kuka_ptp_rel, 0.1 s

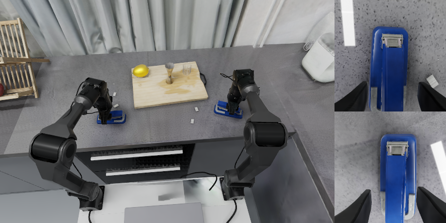R joints -6 91 -74 -6 68 108, 325 -343 57, 13 -12 -98, -92 35 -17, 54. L joints -16 91 -73 5 68 -108, 322 229 58, 16 7 -98, 99 1 16, 55. Camera -177 -13 781, 56 -3 -83, -7 -100 -1

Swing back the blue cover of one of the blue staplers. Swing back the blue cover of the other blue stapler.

R: PTP_REL {A1 0.95, A2 -1.70, A3 0.98, A4 -1.33, A5 -1.01, A6 -2.06}
R: GRIP(54.7)
L: PTP_REL {A1 -1.03, A2 -1.56, A3 0.84, A4 1.31, A5 -0.87, A6 2.01}
L: GRIP(55.2)
